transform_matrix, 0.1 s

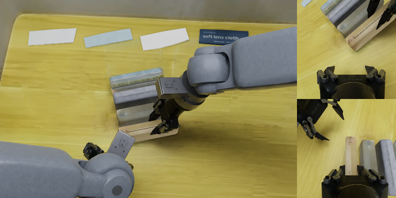R 416 -69 65, 2 42 -91, 100 -5 0, 31. L 374 58 52, 42 -2 -91, -61 -74 -27, 83. Camera 96 21 1005, 39 -10 -91, -25 -97 0
right matrix: 0.045 0.999 0.016 0.416 0.904 -0.048 0.425 -0.069 0.425 -0.005 -0.905 0.065; gripper: 0.031
left matrix: 0.671 -0.613 0.416 0.374 -0.668 -0.744 -0.018 0.058 0.320 -0.266 -0.909 0.052; gripper: 0.083

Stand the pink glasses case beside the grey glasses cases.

right matrix: 0.041 0.999 0.024 0.419 0.901 -0.047 0.431 -0.069 0.432 0.004 -0.902 0.059; gripper: 0.000
left matrix: 0.673 -0.612 0.415 0.374 -0.667 -0.745 -0.017 0.058 0.320 -0.265 -0.910 0.051
